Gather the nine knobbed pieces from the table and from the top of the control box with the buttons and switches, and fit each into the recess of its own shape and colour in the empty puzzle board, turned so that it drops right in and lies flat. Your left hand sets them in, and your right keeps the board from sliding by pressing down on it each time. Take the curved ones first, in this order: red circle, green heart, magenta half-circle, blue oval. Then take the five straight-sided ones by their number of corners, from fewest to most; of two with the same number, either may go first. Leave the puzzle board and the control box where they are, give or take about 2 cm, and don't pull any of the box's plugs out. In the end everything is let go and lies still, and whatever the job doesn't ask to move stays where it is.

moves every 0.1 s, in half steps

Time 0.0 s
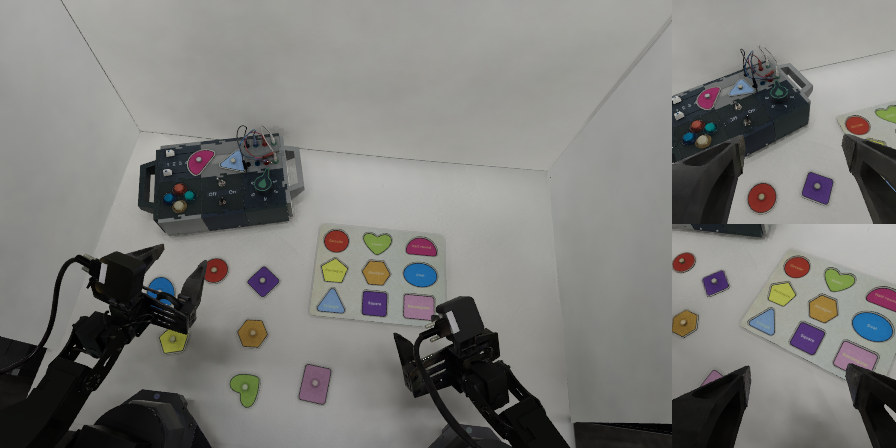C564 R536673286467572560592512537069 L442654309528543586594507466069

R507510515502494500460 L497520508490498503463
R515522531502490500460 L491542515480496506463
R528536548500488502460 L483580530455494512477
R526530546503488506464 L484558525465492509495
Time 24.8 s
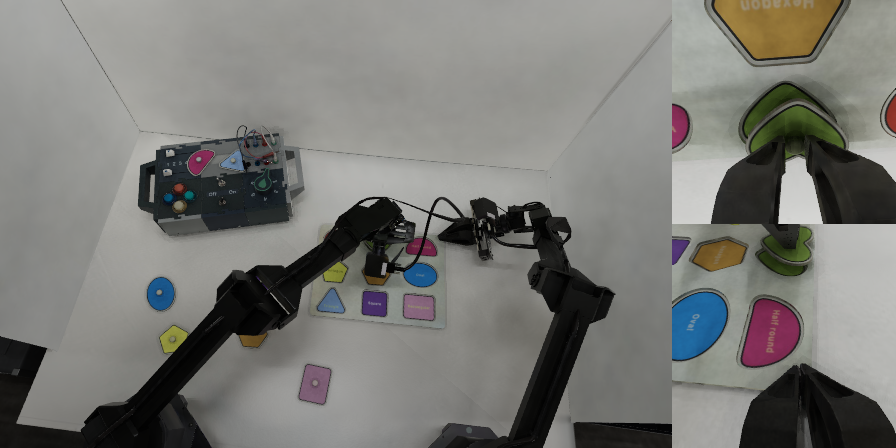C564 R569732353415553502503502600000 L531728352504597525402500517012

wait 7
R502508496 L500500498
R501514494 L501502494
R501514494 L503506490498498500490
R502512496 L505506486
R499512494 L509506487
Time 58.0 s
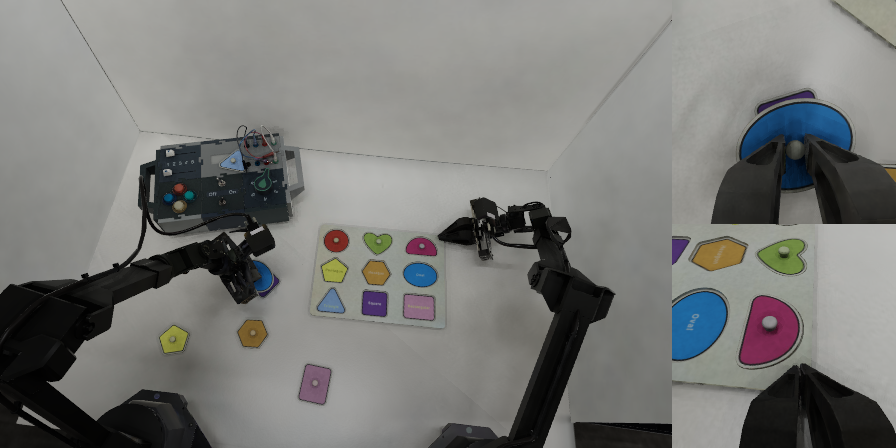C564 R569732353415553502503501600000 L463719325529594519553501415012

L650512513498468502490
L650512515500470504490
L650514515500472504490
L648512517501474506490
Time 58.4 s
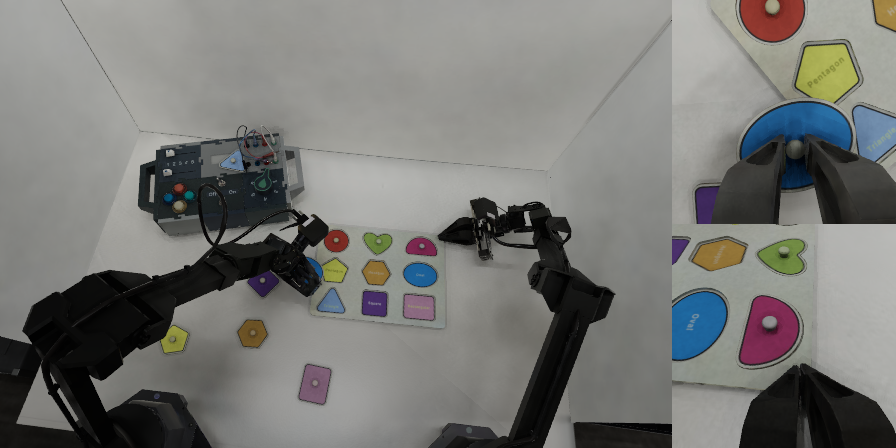C564 R569732353415553502503501600000 L491719328524594525572500431012

L648512519501472506490
L648512519503472508490
L648514519503472508490
L650512519503474506490
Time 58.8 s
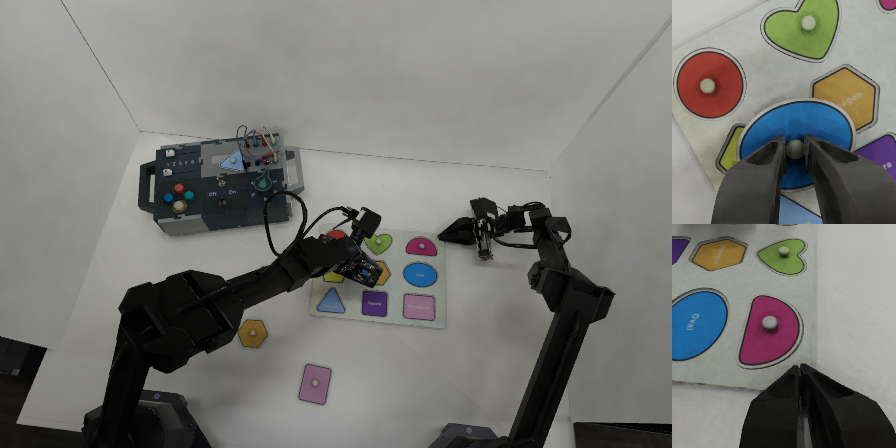C564 R569732353415553502503501600000 L518720332516594530585502448012

L650514519501478506490
L650516517501480506490
L637522510500486504490
L623524501500490502490
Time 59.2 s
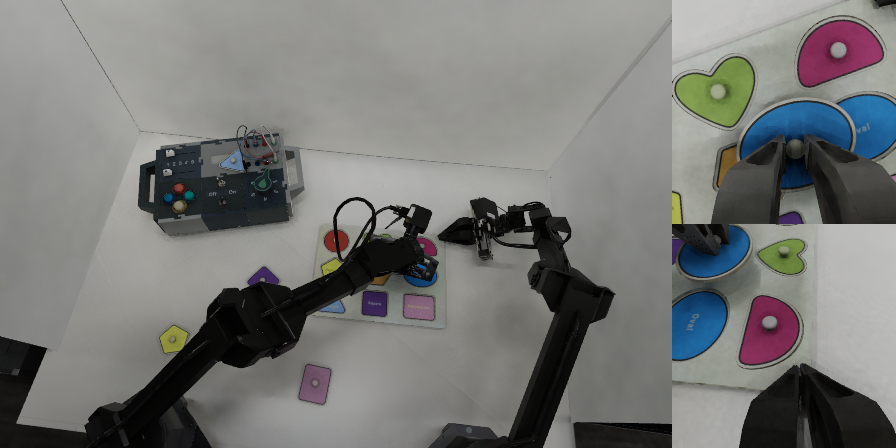C564 R569732353415553502503501600000 L544723335511594531591503458012

L587526488
L557522481
L529516485
L515510491
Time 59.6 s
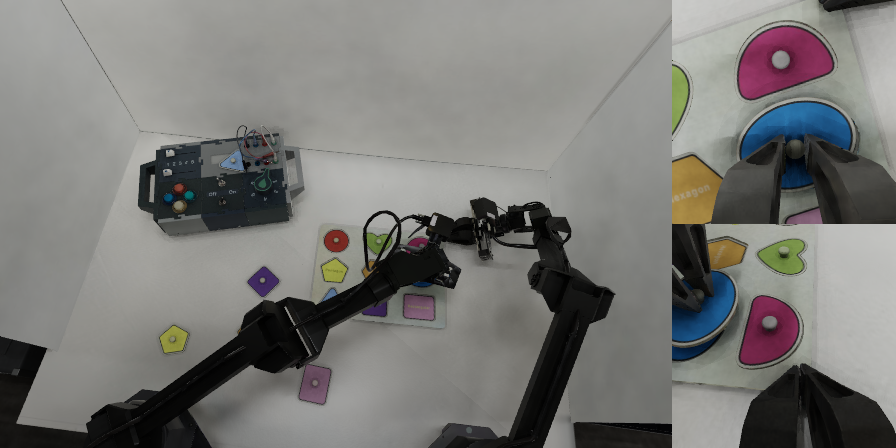C564 R569732353415553502503501600000 L554728332510595531591503460012

L506502499
hold
hold
hold
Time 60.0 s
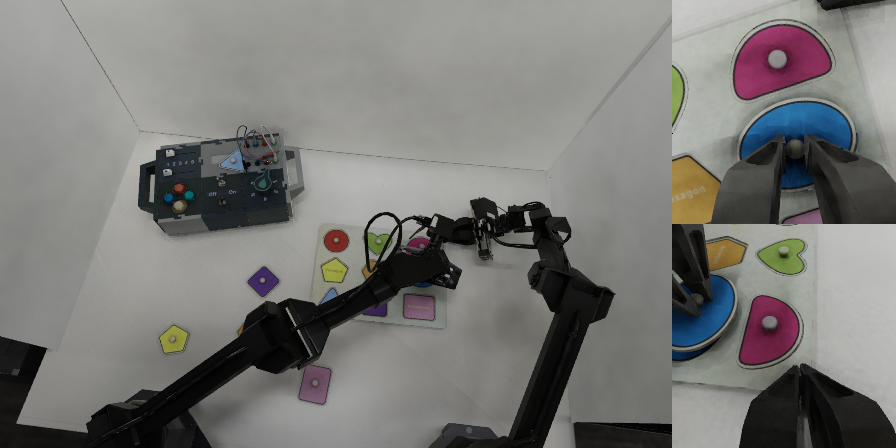C564 R569732353415553502503501600000 L554728332510595531592503460012

hold
hold
hold
hold
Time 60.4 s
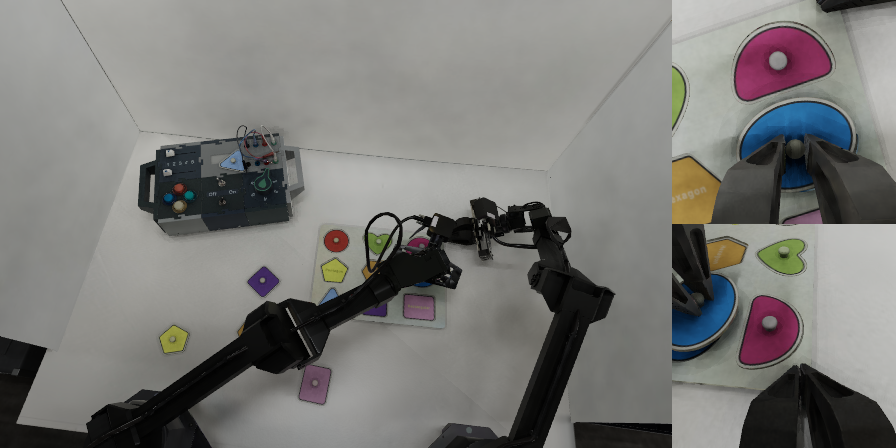C564 R569732353415553502503501600000 L554728332510594532592504460012

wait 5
R502508496 L499502494
R501514494 L501504490
R501512494 L501508486
R499512494 L505504484
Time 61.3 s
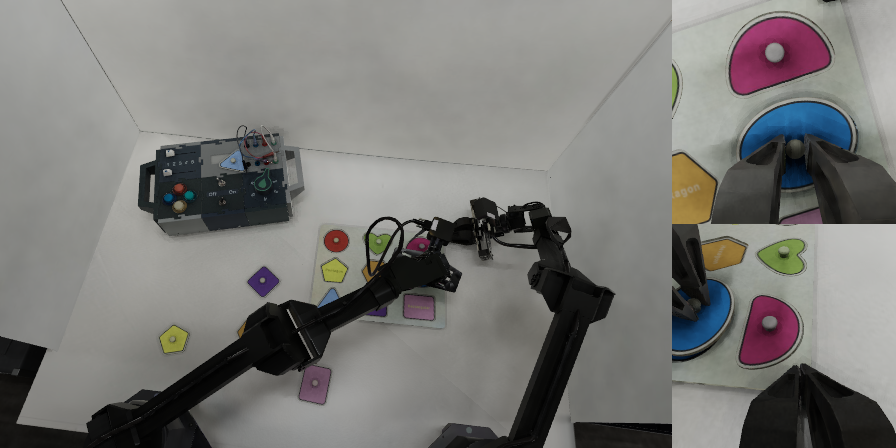C564 R569732353415553502503501600000 L554730330509594531592504460012

R499512494 L503502490
R499512494 L503500494
R499512494 L502502498
R499512494 L502504498
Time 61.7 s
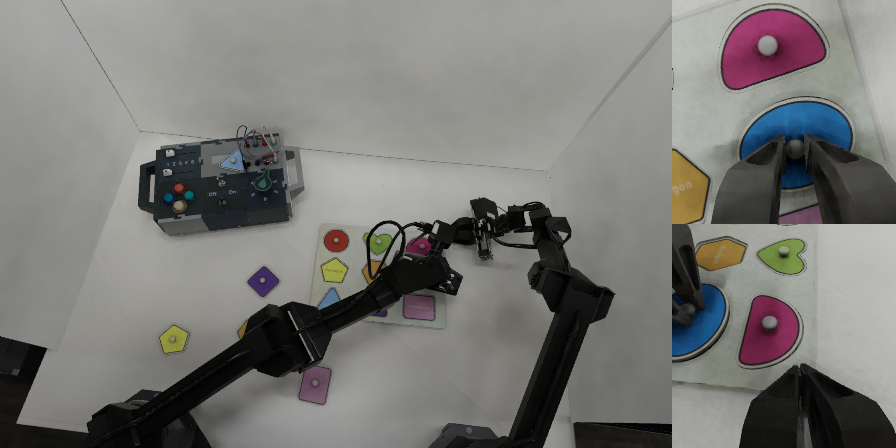C564 R569732353415553502503501600000 L555730329510594532592504460012

R499512494 L500508498
R499512494 L500510498
R499512494 L498510498
R499512494 L500506498
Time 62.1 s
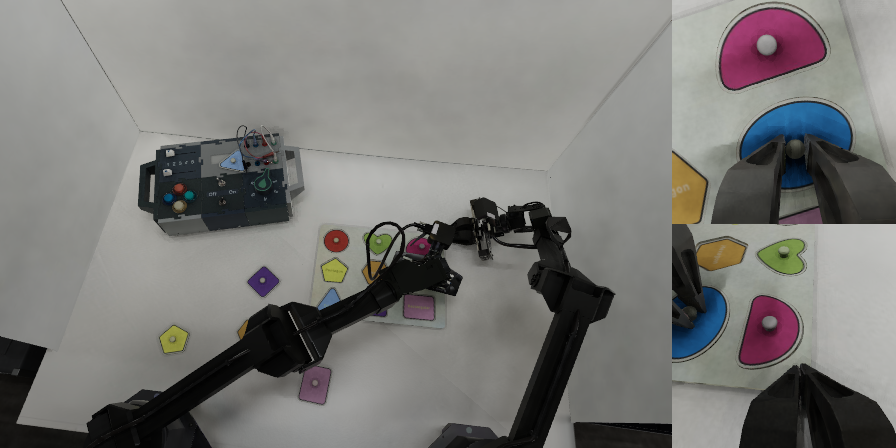C564 R569732353415553502503501600000 L555731329510594532592504460012

R499512494
R499512494
R499512494
R499512494
R499512494
R499512494
R499512494
R499512494
R499512494
R499512494
R499512494
R499512494 L498504500500500502521
R499512494 L498504498500500502521
R499512494 L500502498500500500515
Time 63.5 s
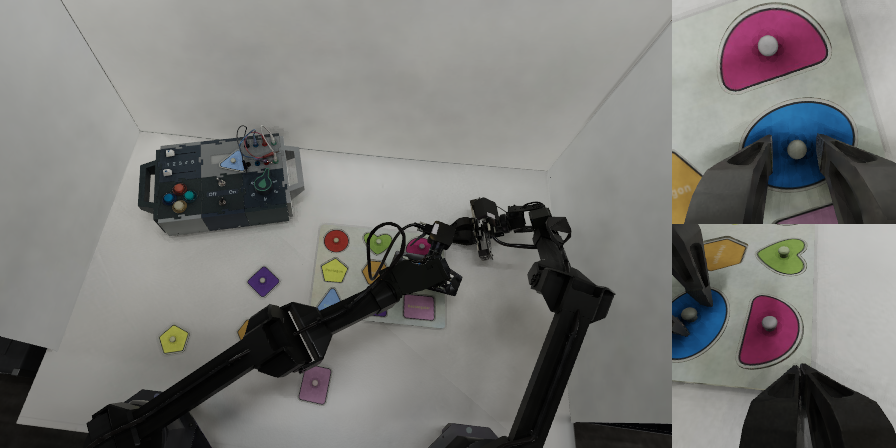C564 R569732353415553502503501600000 L555731329510594532591504460030

R499512494 L500504496
R499512494 L502470498
R499512494 L506440499
R499512494 L489414507
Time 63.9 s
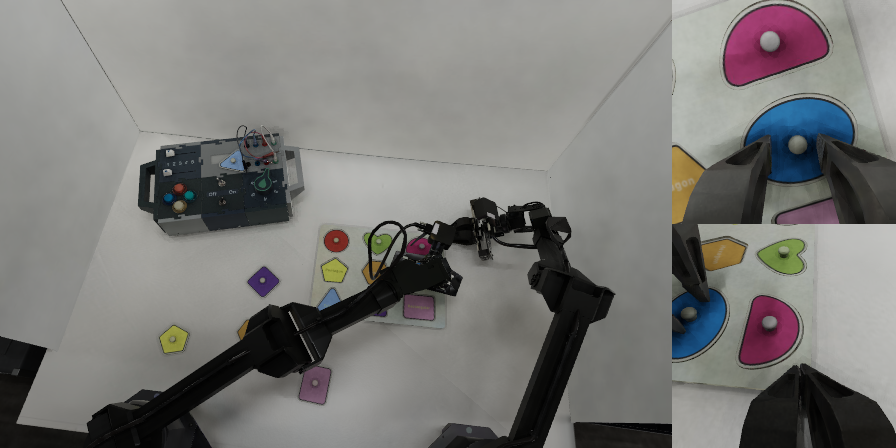C564 R569732353415553502503501600000 L554730329508595531591506460031

R499512494 L476394518
R499512494 L435386542503506494500
R499512494 L397396561505508493500
R500506496 L367418580505512493500
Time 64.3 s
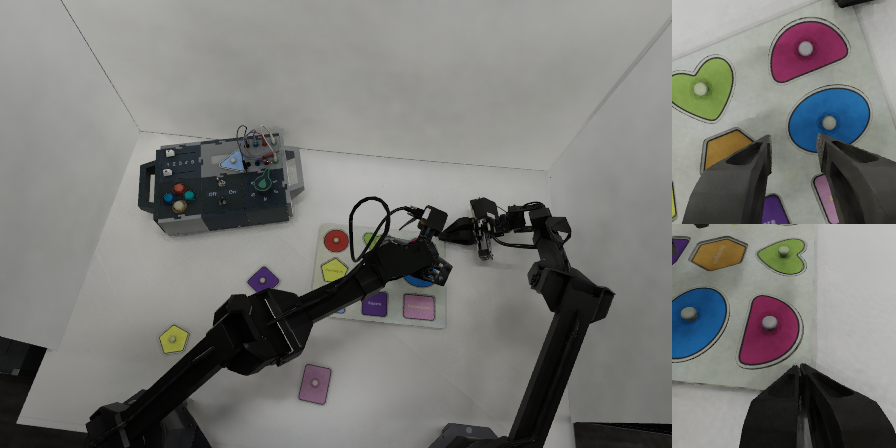C564 R569732353415553502503501600000 L543716333510594531588505454031

R500500500 L353436585505514493500
L352456577503518492500
L354462571503518492500
L353466567503518492500
